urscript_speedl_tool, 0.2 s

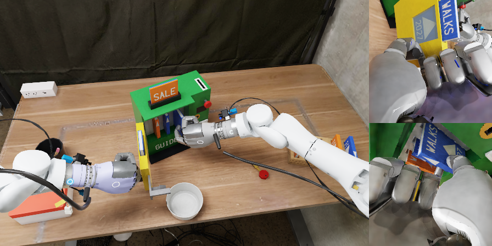R -9 746 601, -50 24 83, 86 5 50, 9, tips -57 -151 226, -55 -168 227, -30 -142 132, -9 -145 129, 10 -152 121. L -161 713 423, 12 48 87, 99 0 -13, 0, tips -46 170 207, -49 176 211, -24 157 120, -4 160 116, 15 165 107. Camera 876, 0 77 64, 100 0 0

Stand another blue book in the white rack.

speedl(in_tool([0.002, 0.000, 0.002, 0.00, 0.00, 0.00]), a=5) # right
rq_move(255) # right
set_thumb([0.000, 0.000, 0.000]) # right
set_index([0.000, 0.000, 0.000]) # right
set_middle([0.000, 0.000, 0.000]) # right
set_ring([0.000, 0.000, 0.000]) # right
set_little([0.000, 0.000, 0.000]) # right
speedl(in_tool([0.000, 0.000, 0.000, 0.00, 0.00, 0.00]), a=5) # left
rq_move(255) # left
set_thumb([0.000, 0.000, 0.000]) # left
set_index([0.000, 0.000, 0.000]) # left
set_middle([0.000, 0.000, 0.000]) # left
set_ring([0.000, 0.000, 0.000]) # left
set_little([0.000, 0.000, 0.000]) # left
